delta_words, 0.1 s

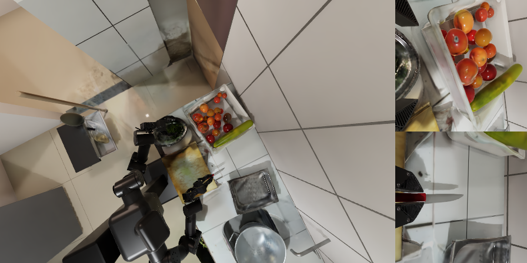R 104 1268 -292, 69 61 39, 49 0 -87, 15. L -153 1196 109, 81 58 6, 9 -2 -100, 103. Camera 1339, 0 100 6, 100 0 0

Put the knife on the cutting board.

R left 49 down 4 near 30 ccw 5 tipleft 1 close 15
